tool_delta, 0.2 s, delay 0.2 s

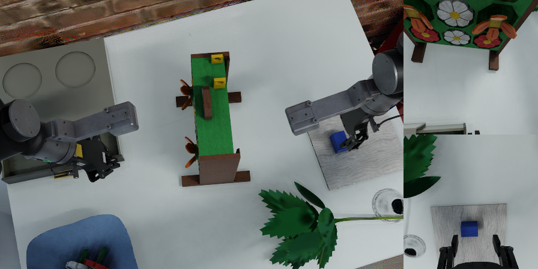R 258 888 285, -7 100 -1, -24 0 97, 55. L -169 935 229, 43 90 3, 20 -7 -98, 3. Camera 980, 0 96 29, 100 0 0

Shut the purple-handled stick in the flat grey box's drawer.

R497491517501477496499 L499457494513499505501
